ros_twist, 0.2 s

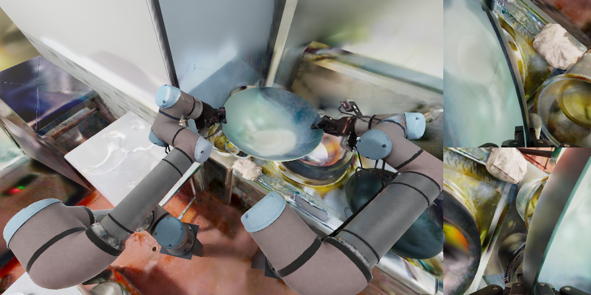R 495 -285 432, 49 55 -68, -2 78 62, 6. L 453 115 434, 44 -52 -73, -14 77 -63, 6. Camera -82 24 1027, 55 10 -83, 18 -98 0

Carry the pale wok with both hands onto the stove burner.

right_twist: {linear: {x: 0.026, y: -0.050, z: -0.016}, angular: {x: 0.00, y: 0.00, z: 0.00}}
right_gripper: {position: 0.000}
left_twist: {linear: {x: 0.025, y: -0.051, z: -0.020}, angular: {x: 0.00, y: 0.00, z: 0.00}}
left_gripper: {position: 0.000}
